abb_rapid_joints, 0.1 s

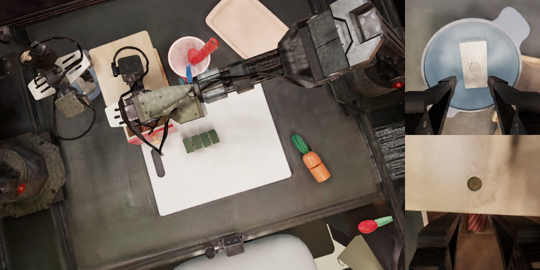R joints -2 44 -31 -15 63 92, 63 124 61, 24 24 -94, 6 -97 -23, 32. L joints 43 -3 45 -4 46 121, 185 263 40, -1 -6 -100, 26 -96 5, 42. Camera -108 -5 702, 11 0 -99, -28 -96 -3
T_ROB_R: MoveAbsJ [-2.4,44.0,-30.8,-15.0,62.9,92.0], vmax, fine, tool0;
T_ROB_R: g_MoveTo 32.4;
T_ROB_L: MoveAbsJ [43.3,-3.2,45.0,-4.0,45.6,120.5], vmax, fine, tool0;
T_ROB_L: g_MoveTo 42.0;

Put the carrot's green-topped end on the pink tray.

T_ROB_R: MoveAbsJ [1.1,42.2,-30.0,-24.9,66.3,99.3], vmax, fine, tool0;
T_ROB_R: g_MoveTo 32.1;
T_ROB_L: MoveAbsJ [43.4,-7.5,42.4,-3.6,52.8,120.0], vmax, fine, tool0;
T_ROB_L: g_MoveTo 41.0;
